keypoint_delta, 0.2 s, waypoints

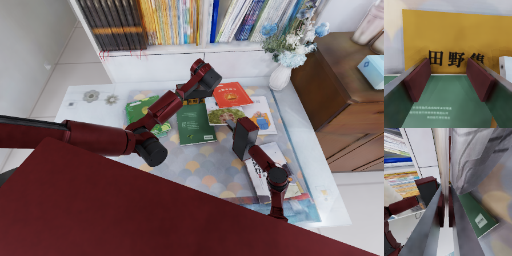R 158 639 431, -38 28 88, 3 96 -29, 4. L 8 702 606, -4 96 28, 99 0 15, 51. Base. Head 19 57. Camera 725, 0 84 54, 100 0 0

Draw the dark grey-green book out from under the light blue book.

R497498500498504499498495502 L493500481506502493498503492 B500500500 E500500
